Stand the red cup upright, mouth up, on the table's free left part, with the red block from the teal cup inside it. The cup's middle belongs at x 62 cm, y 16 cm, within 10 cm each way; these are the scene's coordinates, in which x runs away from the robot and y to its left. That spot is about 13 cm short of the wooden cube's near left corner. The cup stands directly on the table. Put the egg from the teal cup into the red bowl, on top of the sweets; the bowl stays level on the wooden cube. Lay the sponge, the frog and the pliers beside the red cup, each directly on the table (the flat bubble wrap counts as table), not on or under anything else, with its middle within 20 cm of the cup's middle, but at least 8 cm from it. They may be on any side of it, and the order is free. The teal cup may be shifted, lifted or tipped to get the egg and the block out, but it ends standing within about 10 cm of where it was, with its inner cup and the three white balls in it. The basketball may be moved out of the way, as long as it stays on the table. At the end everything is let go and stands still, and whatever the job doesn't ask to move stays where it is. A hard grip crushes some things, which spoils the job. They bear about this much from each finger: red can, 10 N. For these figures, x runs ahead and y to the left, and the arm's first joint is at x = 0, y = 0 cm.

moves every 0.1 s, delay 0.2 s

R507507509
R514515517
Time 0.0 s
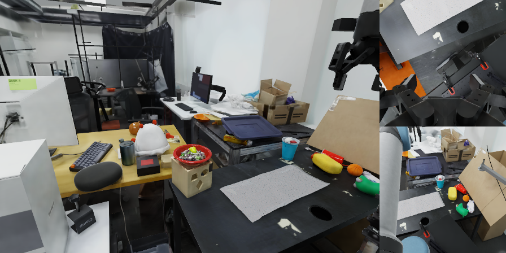C519 R600515362499600501600501499085

R525527531498499500500
R530535537497499500500
R536542544496499500500
R538544545497500500500
R540545547496499500500
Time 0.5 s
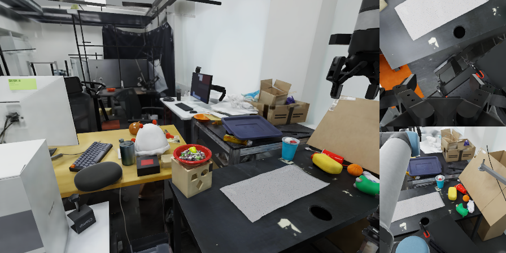C519 R610525375499600499600501500085

R539545547496499500500
R539545547496499500500
R539545546497499500500
R539545546497499500500
R540545546497499499500
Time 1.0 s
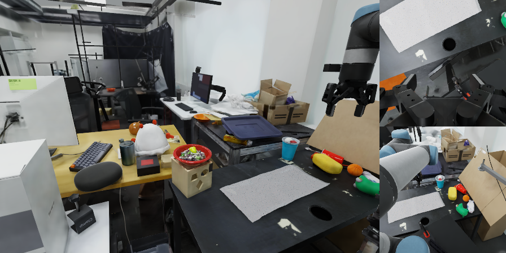C519 R627544397499600495600501501085

R539544547496500499500
R540544547496499500500
R539544548497499500500
R539544547497499500500
R539544547
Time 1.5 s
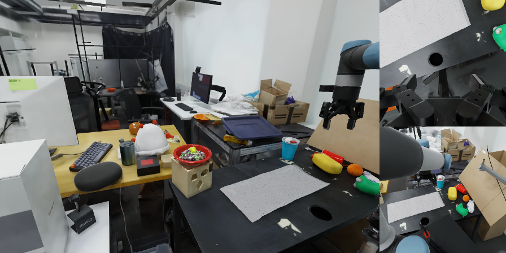C519 R645564419500600490600500503085

R539544547497499500500
R539544547497499500500
R539543547496499500500
R540544546497500500500
R541545545497499500500
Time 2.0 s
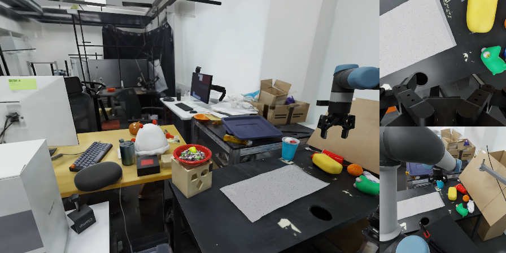C519 R662582441501599487600500504085

R542547541497499500500
R544548539497499500500
R543547530
R541544525
R532536515
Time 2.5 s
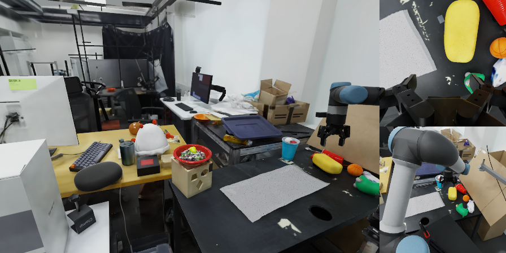C519 R681602460501599484600500505085

R525528510
R513516503
R506508500
R500503499
R500502498
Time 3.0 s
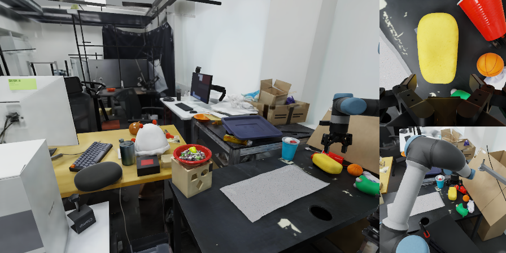C519 R691612465501599483600500505085

R500502498
R500502498
R500502499
R500502499
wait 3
R496508507
R492515515
R490527518499501500500
R491533515
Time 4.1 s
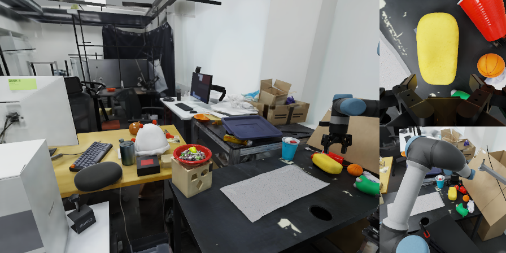C519 R690615467501599483600500505085

R494531508
R497525503
R498518500
R499518501
R499516500
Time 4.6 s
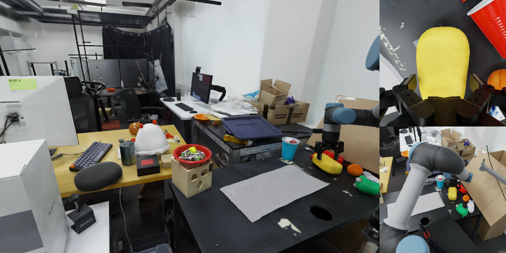C519 R688627470501598482600500504085

R499516500
R499510500
R499506500
R499501501500500501460
R499500501500500501460
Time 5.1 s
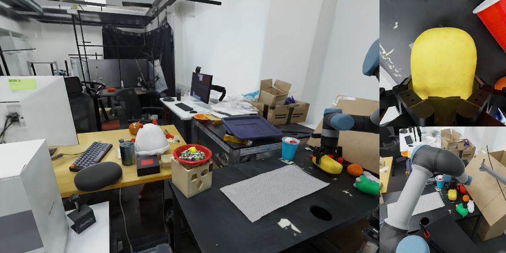C519 R688633470501598482600500504085

R499499501500500500460
R499500501500500500460
R499500500500500500460
R499500500500500500460
R500499500500500500460
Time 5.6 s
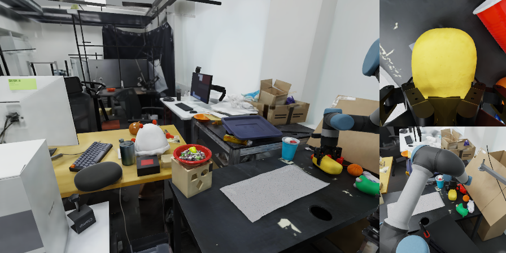C519 R688633470500598482600500504068

hold
hold
hold
hold
R499490500501497500490
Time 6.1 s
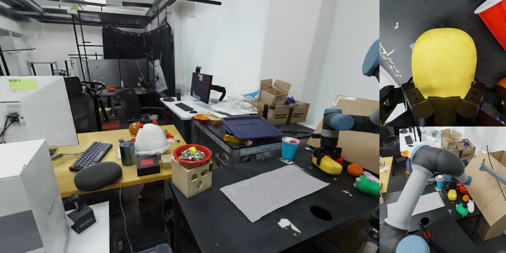C519 R688633470500598482600500504068

R498481499501495500490
R493463495501489500490
R488453492500485500490
R470453479500479500490
R455462468500476500490
R442480457500475500490
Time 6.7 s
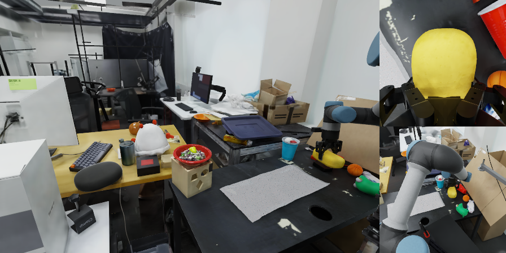C519 R684618467503598483598501521068

R439491456500477500490
R438500455500478500490
R437500455501479500490
R438501455501478500490
R437501455501479500490
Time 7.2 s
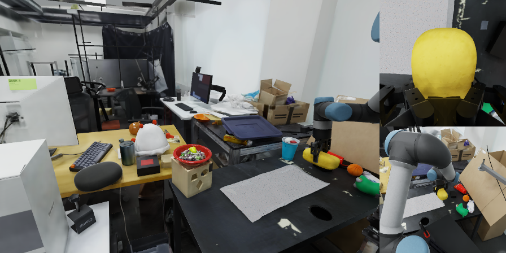C519 R657614447509598485584501554068

R438501455500478500490
R437500454500479500490
R438500454500478500490
R437501454500479500490
R438501455500478500490
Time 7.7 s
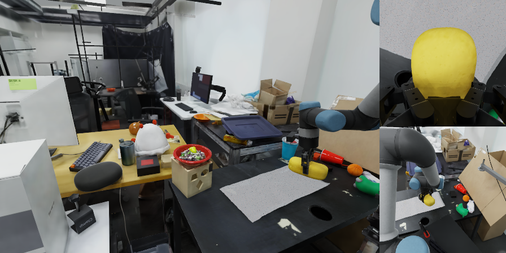C519 R629615427513598489562501579068

R437501455500479500490
R438501454501478500490
R438502454501479500490
R438502454501478500490
R438501455500479500490
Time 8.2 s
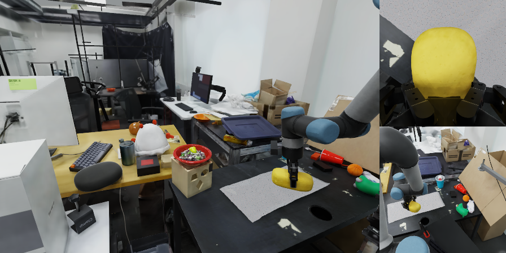C519 R601616406516598494532500595068

R438501454500479500490
R438501454500479500490
R438502453500478500490
R438503453500478500490
R438505454500478500490
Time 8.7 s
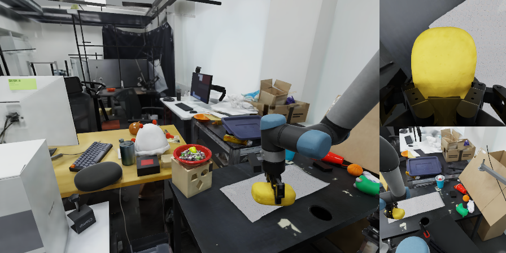C519 R573617386517599500500500600068

R438507454500478500490
R445522459500482500490
R453536464500486500490
R469544476500493499490
R480541484500497499490
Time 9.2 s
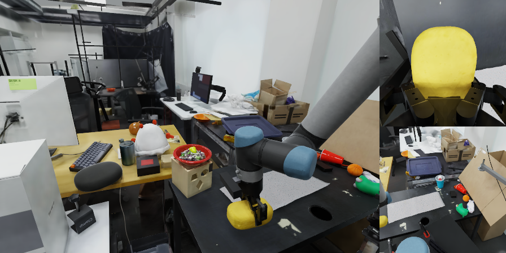C519 R548623367516599505470500596068

R491532493
R494525495
R498512497499500500517
R499505498499500500517
R499500499500500500517
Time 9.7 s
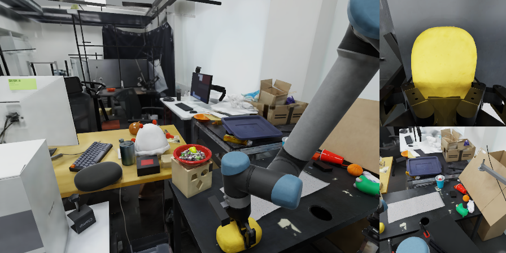C519 R542637362517598505468500595068

R499501500500500500513
hold
hold
hold
hold
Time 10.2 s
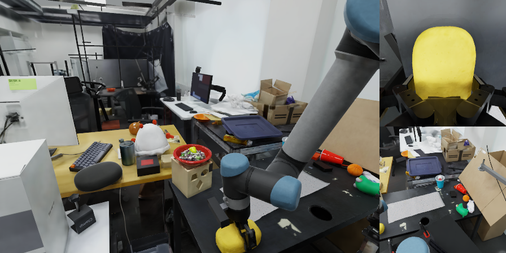C519 R542637362517598505468501595085

R500493500
R500485500
R501469501
R501460501
R516454512501503501500
R530456523502507501500
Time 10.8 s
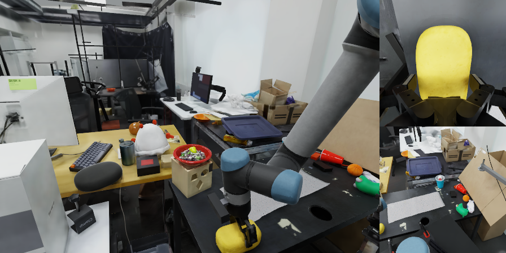C519 R542628362517598505468501595085

R548470538503512501500
R554483543503513500500
R559493546503514500500
R559492546503514501500
R559492546503514501500
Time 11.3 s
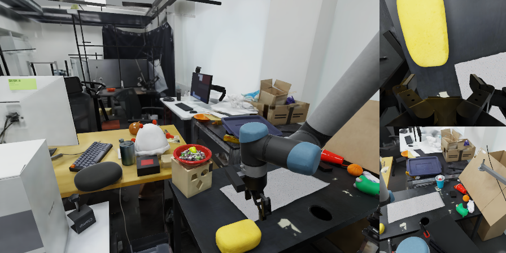C519 R561617378517598506483497599085

R559492546503514501500
R559492545503514500489
R559492545503514501489
R559492546503514501490
R559492546503514501500
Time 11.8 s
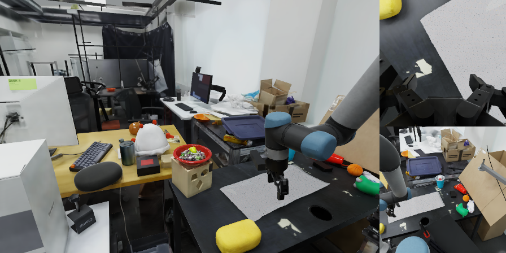C519 R587614398517598506506493600074

R559492546503515500500
R559492546504514501500
R558492547504514501500
R559493546503514501500
R558494546503514500500
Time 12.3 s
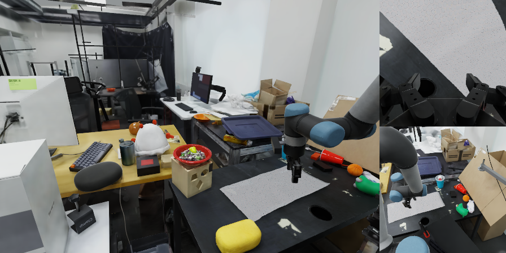C519 R613611419517598507527488595074

R559494546503514500500
R559495546503514501500
R559494546503515501500
R559495545503515501500
R559494545503515500500
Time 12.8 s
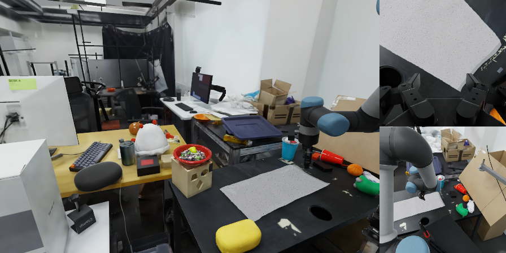C519 R639608440518598508548484587074

R559495545502514501500
R558495545502514501500
R559496545502514501500
R559497545503515501500
R560502543503515501500
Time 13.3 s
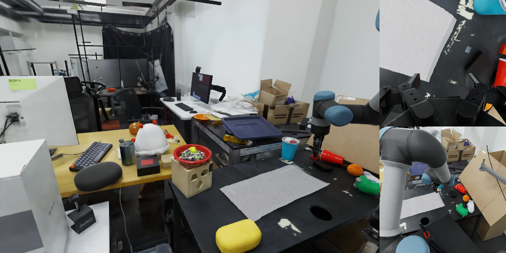C519 R665606461519598508566481573074

R560506542503515501500
R561513540502510500500
R561516539501506500500
R556521534
R551522530
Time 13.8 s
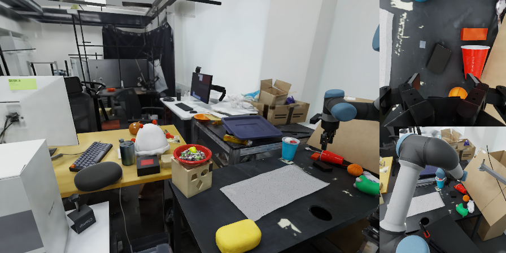C519 R692609480520598508578479559074

R538520521
R530516516
R515510506
R507505502
R501501499
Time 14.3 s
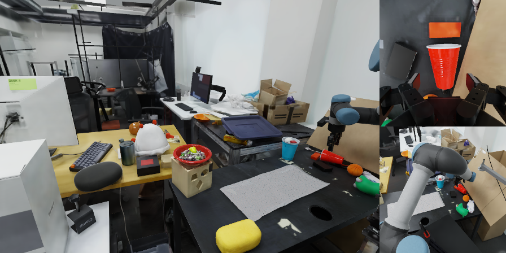C519 R709616490520598508578479559074

hold
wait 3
R503514498497499498489
R505528497494499496489
R507540498493499495490
R506541500495499497500
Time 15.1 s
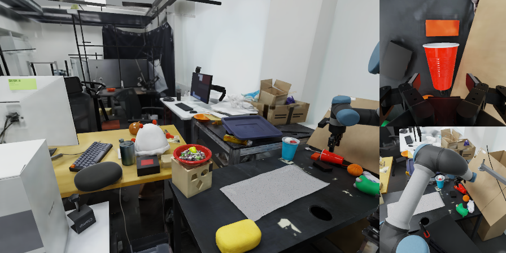C519 R710620489522597505577480560064

R504533502
R501525502
R499519503
R499519503
R499511503
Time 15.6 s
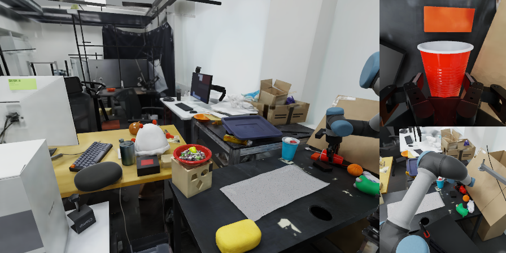C519 R712635489524597501577480561063

R499505502
R499499502
R499499502
R499499502
R499499501
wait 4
R500499500500500500492
R500499500500500500492
R500499500500500500492
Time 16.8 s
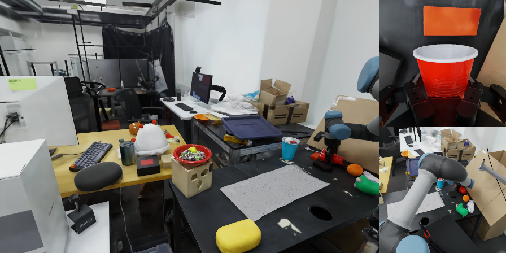C519 R712638490524597501576480561063

hold
R498493500
R496486500
R493474499
R491466497
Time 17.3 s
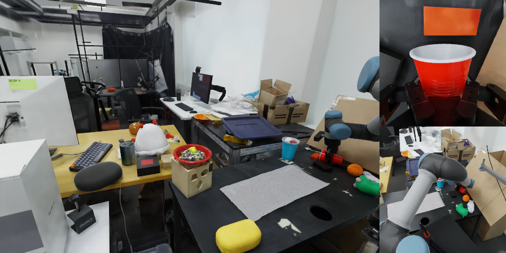C519 R711636490524597501576480561056

R488456491
R487450487
R488456486
R491466489
R495483494
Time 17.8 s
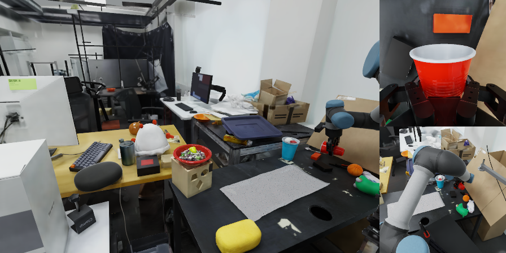C519 R706618486524597501576480561056

R498491497
R500498499
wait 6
R489496495501498502500
R477492489502496505500
R459485481504492509500
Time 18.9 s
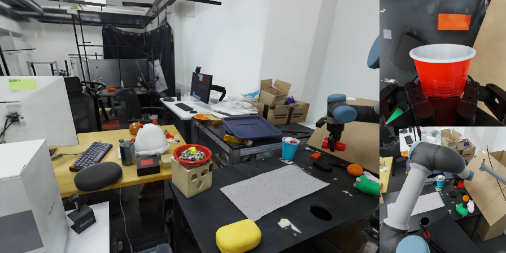C519 R704614484524597501576480562056

R449482477505490512500
R439481473506487514500
R435483472506487515500
R432486471506486515500
R431489472506487515500
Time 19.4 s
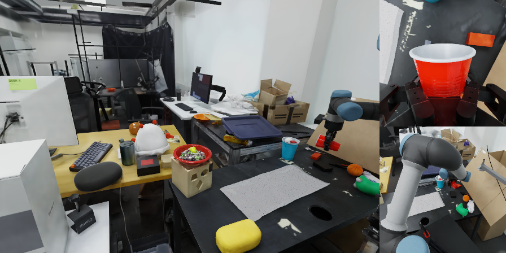C519 R682607473505599510569489572055

R430493472506487515500
R430496473506487515500
R430498473506486515500
R429499473506486515500
R429499472506487515500
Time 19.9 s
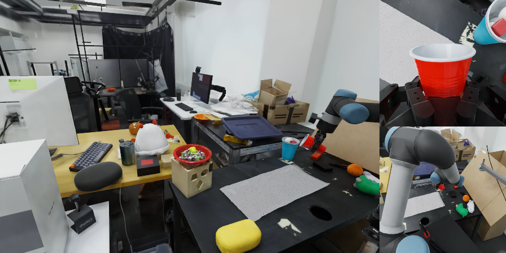C519 R651604460479596517554497584055

R430500471506487515500
R431501470506487515500
R431502469506486515500
R432503468504487516500
R432505466502486516500
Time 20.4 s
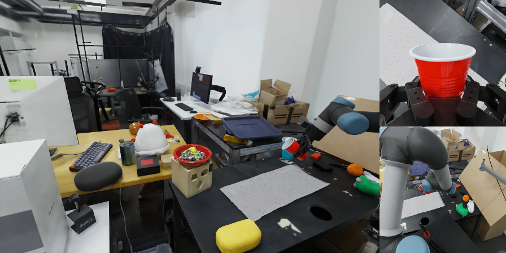C519 R620604446453586519537500593055

R433508465500486517500
R433510463500486517500
R434512462500486517500
R435512461500486517500
R435512461500486517500
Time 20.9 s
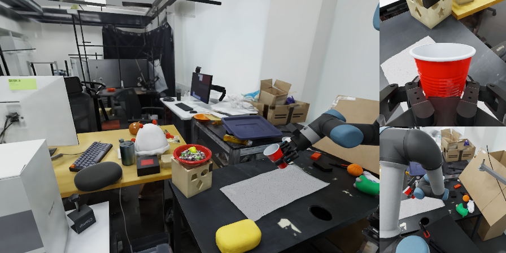C519 R590606431430571508516505599055

R435512460499487517500
R435512460499487517500
R435512460500486517500
R435511461500486517500
R436511461500486517500
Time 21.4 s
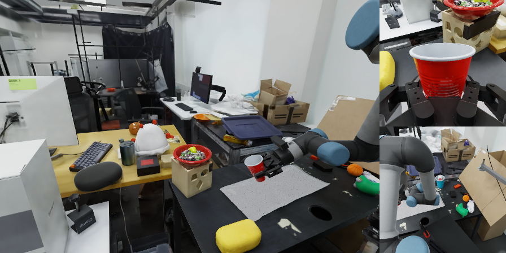C519 R561610413414550491493506600055

R436513461500486517500
R437515462500486517500
R445526468500489513500
R454535474500492510500
R471538484500496505500
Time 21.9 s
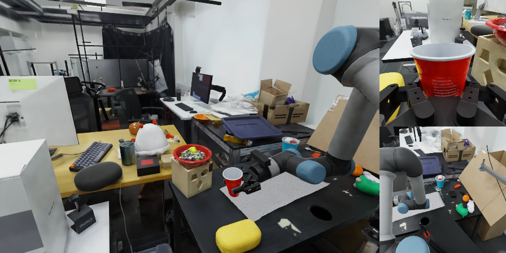C519 R533615396408527472471501596055

R481533490
R491525496
R493522497
R496513498
R497509498
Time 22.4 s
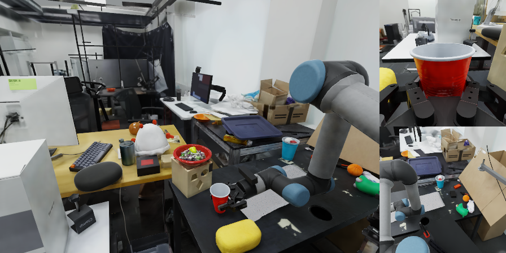C519 R524628392408523469468500595055

R499503499499500500530
R500503499499500500530
R500502499500500500529
R500501499500500500517
R500501500500500500505
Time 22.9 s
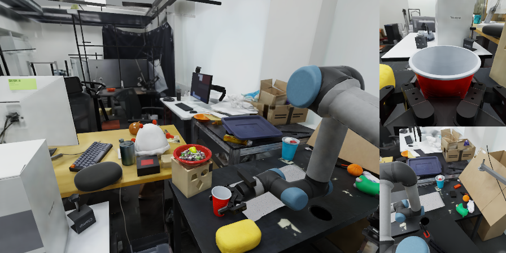C519 R524630392408523468468500595080

hold
hold
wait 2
R507498502
R514497504
R528491510
